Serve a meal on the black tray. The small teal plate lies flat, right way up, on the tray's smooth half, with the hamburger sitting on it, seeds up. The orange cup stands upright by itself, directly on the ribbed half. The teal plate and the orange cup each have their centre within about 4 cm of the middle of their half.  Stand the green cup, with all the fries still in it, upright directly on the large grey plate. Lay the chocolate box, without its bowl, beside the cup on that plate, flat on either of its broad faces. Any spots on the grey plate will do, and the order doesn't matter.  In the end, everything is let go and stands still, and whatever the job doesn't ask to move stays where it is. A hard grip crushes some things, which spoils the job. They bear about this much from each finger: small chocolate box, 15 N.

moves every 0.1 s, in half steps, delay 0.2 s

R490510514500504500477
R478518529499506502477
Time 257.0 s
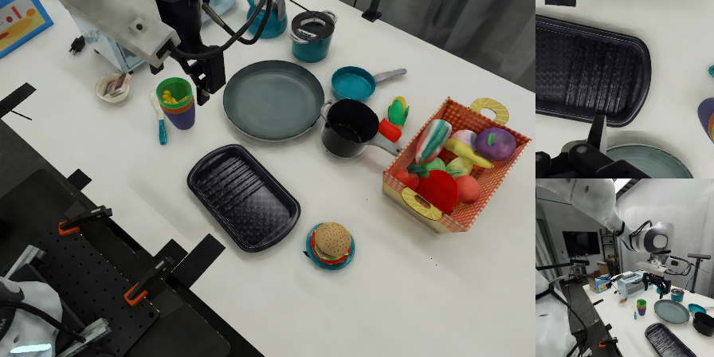C562 R469603343486599495420492559089e400494267

R455540560498518506481
R435556588500530508492
R421574609499544512500
R414582620496556515500
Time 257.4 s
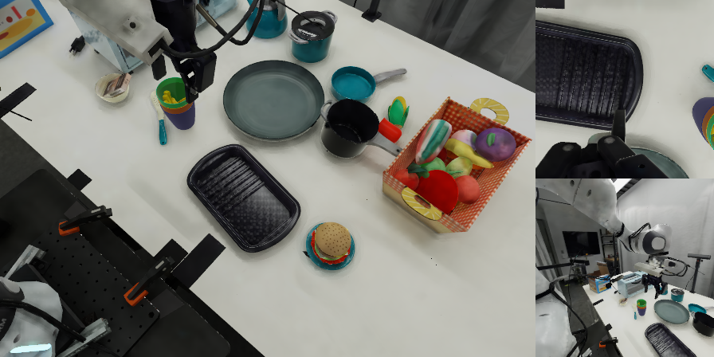C562 R464607349483598495424490564065e401494270

R414586620492566521500
R418584621492570523500
R423582622489574524500
R425580623487574525500
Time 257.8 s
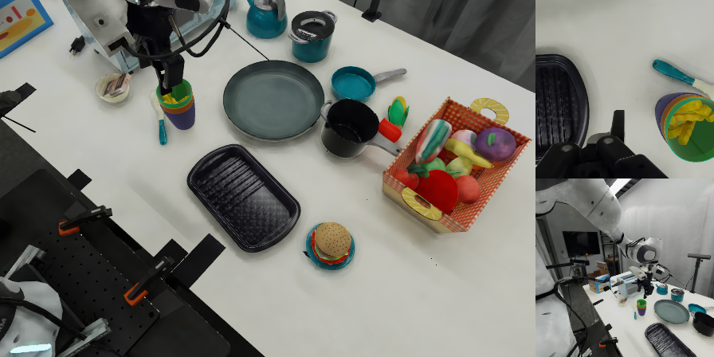C562 R449619365474596499448486584066e406496280

R423584622482574528500
R421588624482572528500
R419594623480566528500
R418600621481562526500
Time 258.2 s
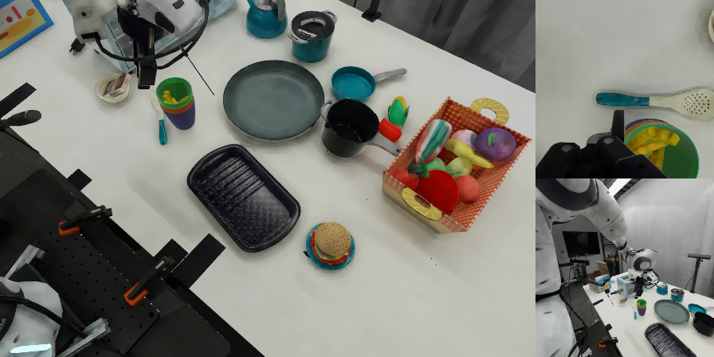C562 R436631380462592504483489598066e412500294

R426594604484548521500
R437586588487538517500
R456568565491526512500
R468552549495520509500
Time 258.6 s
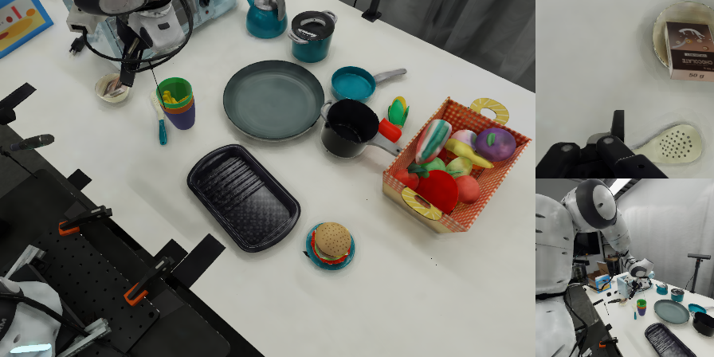C562 R424645394453588507510497600066e417507307

R484530535498514506500
R493512527499508504500
R499500520499506502500
R499496518
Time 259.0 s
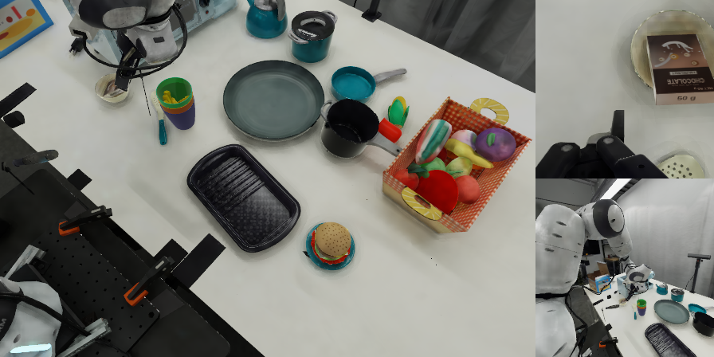C562 R420652397451587507516501599066e419512313

R498496516
R498496514
R496498514
R497500510
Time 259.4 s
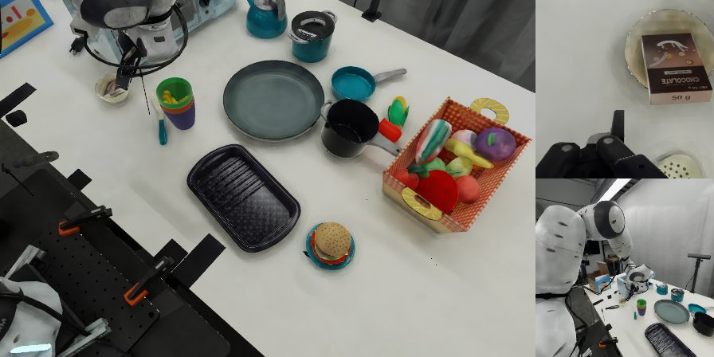C562 R420652398451587508517501599066e419513314

R496502505
hold
hold
hold
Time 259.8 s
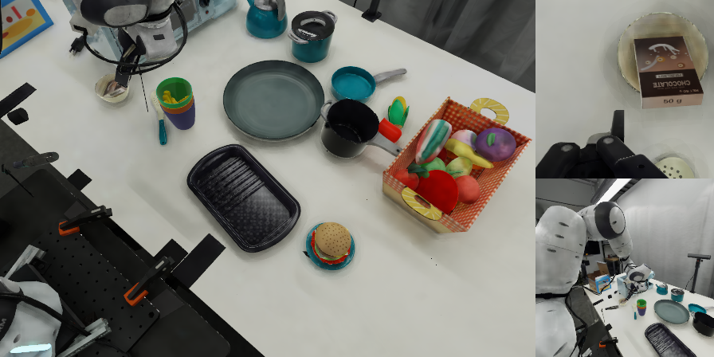C562 R420652400451587508518501598066e419513314

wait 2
R491504502501498488500
R482510504502494476500
R476518506504490455500
R471524498502486440500
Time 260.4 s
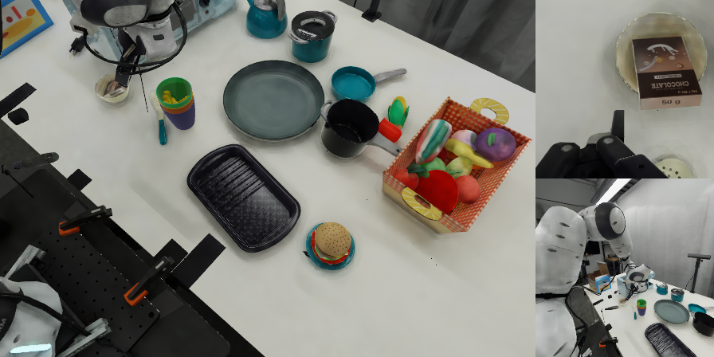C562 R419652401453588509518499598066e417513315

R473526491501486436500
R477520485501486436500
R492518483502488453500
R503518482503492468500
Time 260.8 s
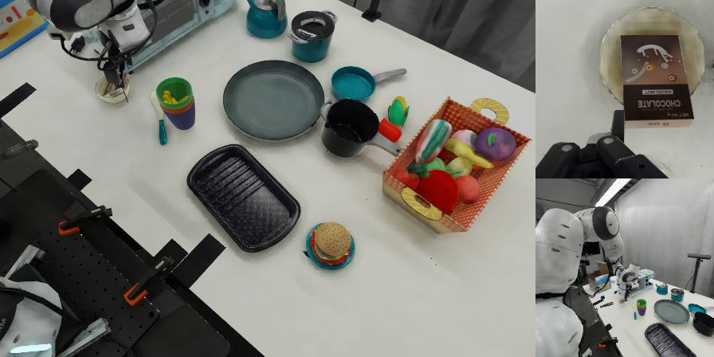C562 R414658404480598507511495599066e410513318

R499516487503492482500
R498516491503494490500
R498514493502494494500
R499514496502494494500
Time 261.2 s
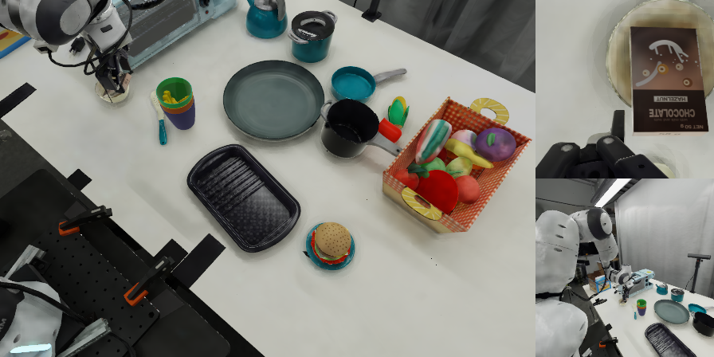C562 R414661403492599507509493599066e404513319

R499508496502494494500
R503504497502494494500
R503500497501496496500
R502500499501496496500
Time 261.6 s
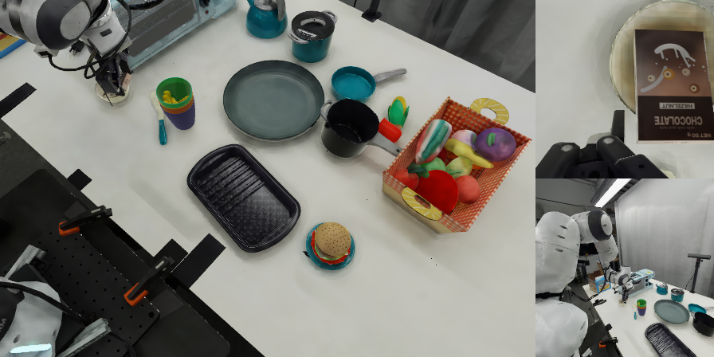C562 R413663402492599507508494599066e404514320

R502500499501496496500
R502500499501496496500
R502500499501496496479
R501498498501498496479
R501498498501498498482
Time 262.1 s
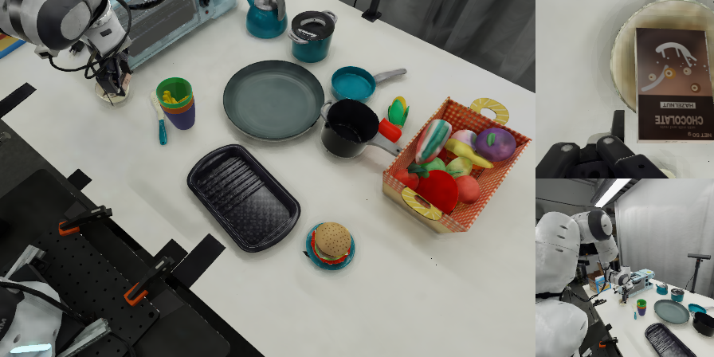C562 R414663402493599507507493600062e404514320

R499498496501498498493
R499498496
R497498495
R500488494
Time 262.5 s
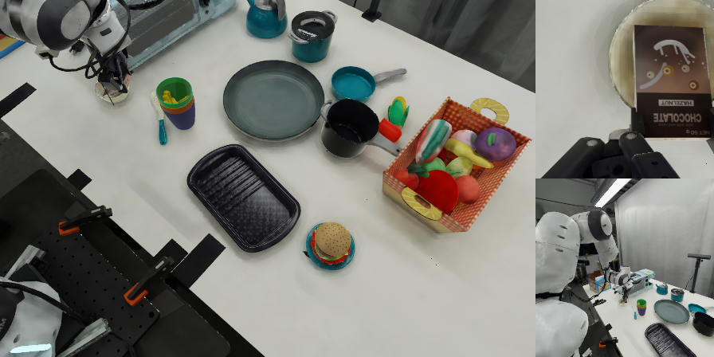C562 R414663403494600508506493600044e403514320

R500478492
R503454488
R506432485
R507420483
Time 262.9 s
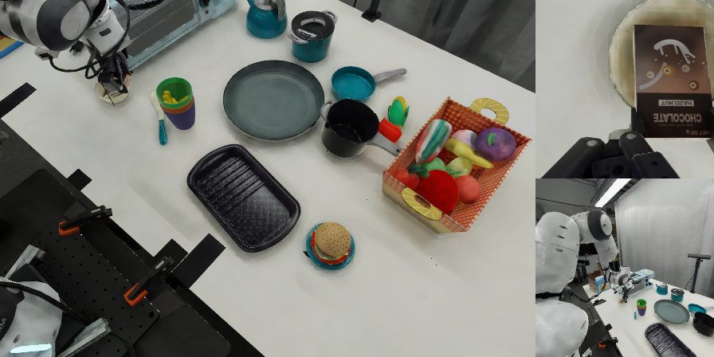C562 R414662403495600508505492600044e403513319

R508418477
R505438474
R505460474495502503500
R503478474495502503500
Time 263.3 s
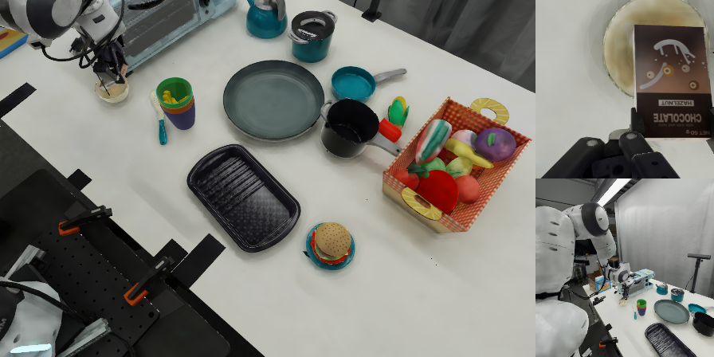C562 R415653403495599510505490599044e403509314

R502490476493502502500
R503492480493502502500
R505490483495502503500
R504488486
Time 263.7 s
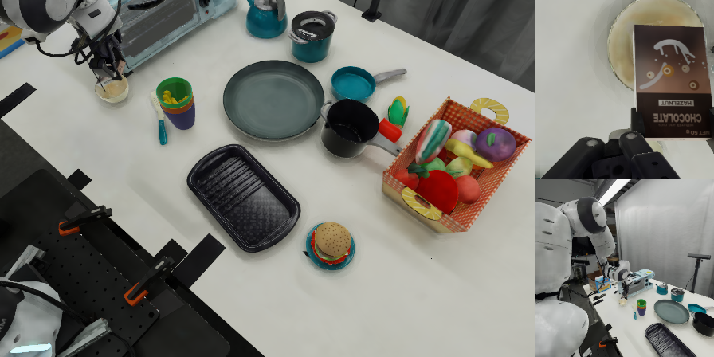C562 R415652402495599510505491599044e402508312

R503490490
R502494494
hold
hold
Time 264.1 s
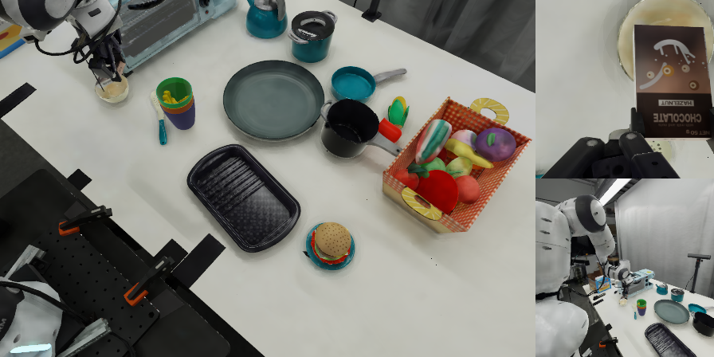C562 R415650400494600508506492600044e403507311

hold
hold
hold
hold
R497502503
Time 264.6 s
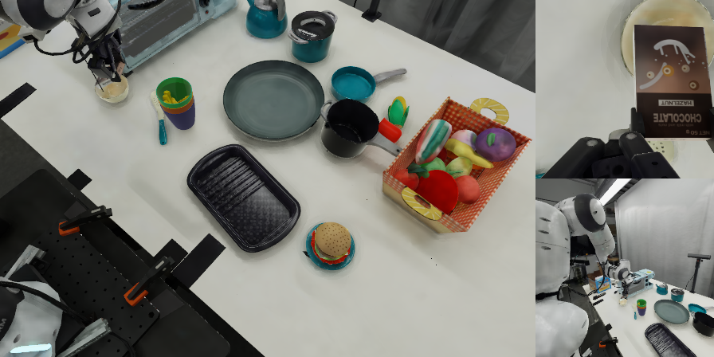C562 R416650400494600508506492600044e403507310

R497502503
R497502503
R497502503
R497502503
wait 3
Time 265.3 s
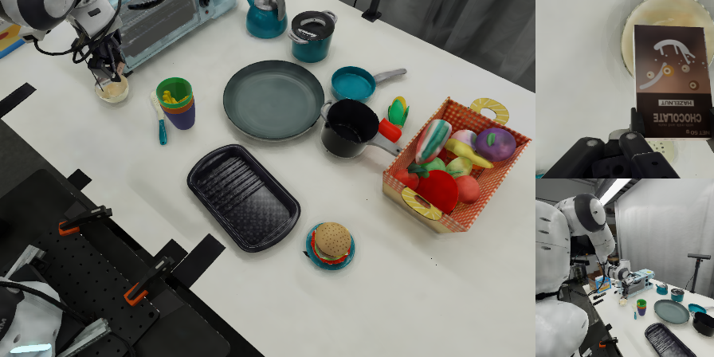C562 R415650400494599508506492600044e403507310

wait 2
R516486500
R532472498
R562440492
R587408486499502502500
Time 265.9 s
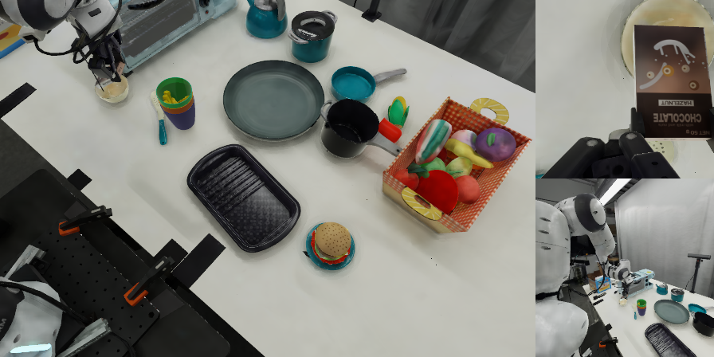C562 R416650400494599508506492599044e403506309

R609382482499510502500
R620366479501516504500
R625368482500522506500
R628374485502528509500
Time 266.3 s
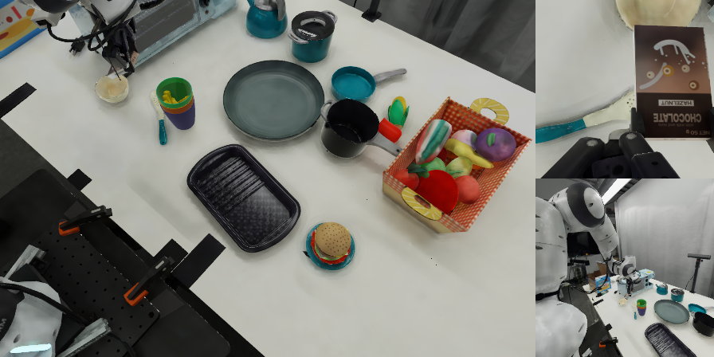C562 R431637399493599509511491599044e406503303

R629390500502532509500
R629406512501534511500
R625434530501534511500
R620454545501534513500
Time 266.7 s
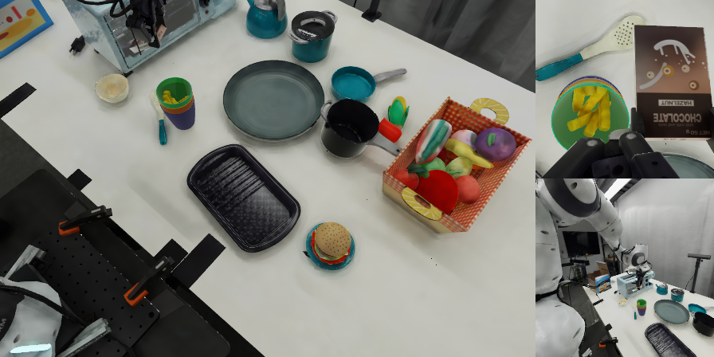C562 R452620398491599513526490596044e409500296

R611490551499534512500
R604518553497532512500
R599552539495532511500
R598572529495534511500
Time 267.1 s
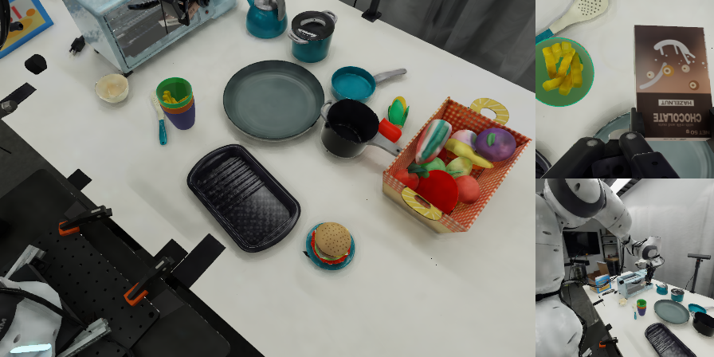C562 R468613402487598518541489590044e414503300

R598598506495536511500
R600614490496540514500
R599630473497542512500
R599640465497540510500
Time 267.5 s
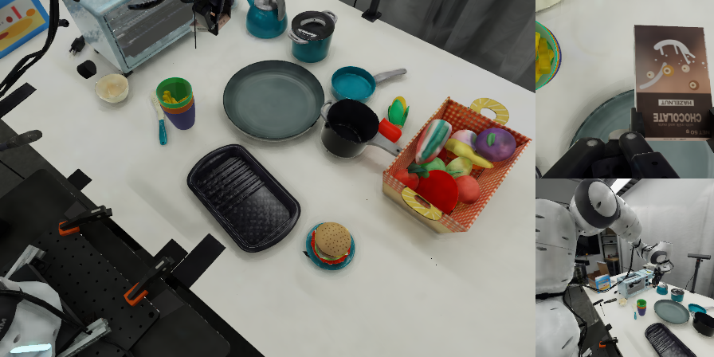C562 R481625403483597519556494583044e421510308

R593646457498536508500
R585648453500532508500
R577642453501526504500
R570634455499520502500
